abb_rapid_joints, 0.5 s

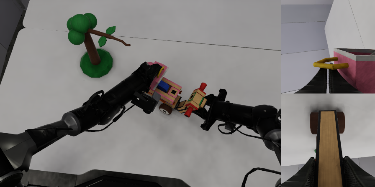R joints -4 103 -55 67 51 62, 360 -173 137, 28 68 -67, -92 39 1, 31. L joints -42 103 -63 -7 -22 99, 420 -25 251, 77 -59 -26, -19 17 -97, 0. Camera 108 -23 870, 34 5 -94, 15 -99 0
T_ROB_R: MoveAbsJ [-3.8,103.1,-54.6,66.7,50.7,62.1], vmax, fine, tool0;
T_ROB_R: g_MoveTo 31.0;
T_ROB_L: MoveAbsJ [-41.7,102.9,-63.1,-7.1,-22.1,98.7], vmax, fine, tool0;
T_ROB_L: g_MoveTo 0.0;

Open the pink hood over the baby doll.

T_ROB_R: g_MoveTo 19.6;
T_ROB_L: MoveAbsJ [-42.0,103.4,-64.0,-7.7,-21.8,98.8], vmax, fine, tool0;
